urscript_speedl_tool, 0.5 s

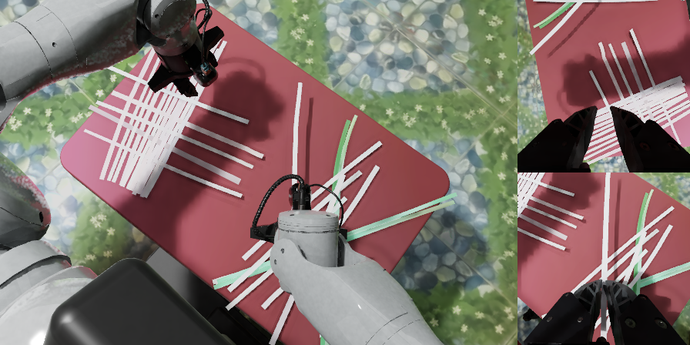R 61 963 167, 0 95 30, 100 1 -3, 7. L -105 934 420, 15 98 -9, -75 5 -66, 20. Camera 1040, 0 96 27, 100 0 0

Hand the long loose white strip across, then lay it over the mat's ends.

speedl(in_tool([0.124, -0.036, 0.028, 0.22, 0.01, -0.68]), a=5) # right
rq_move(255) # right
speedl(in_tool([0.145, -0.078, 0.021, -0.22, 0.01, 0.58]), a=5) # left
rq_move(187) # left
